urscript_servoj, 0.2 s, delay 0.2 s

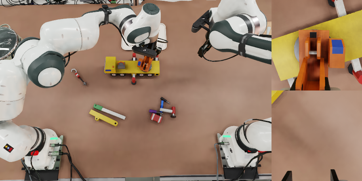R joints 15 -16 11 -139 3 123 -20, 401 -328 260, 0 0 -100, 69 -72 0, 57. L joints -35 49 -24 -73 20 118 139, 472 -59 119, -1 -1 -100, 33 94 -1, 37. Camera -86 10 1033, 35 1 -94, -1 -100 -1
servoj([0.2562, -0.2859, 0.1887, -2.4178, 0.0561, 2.1410, -0.3577]) # right
rq_move(92) # right
servoj([-0.6076, 0.8476, -0.4157, -1.2700, 0.3491, 2.0537, 2.4188]) # left
rq_move(148) # left

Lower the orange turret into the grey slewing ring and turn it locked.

servoj([-0.6012, 0.8740, -0.4342, -1.2245, 0.3473, 2.0073, 2.4632]) # left
rq_move(255) # left
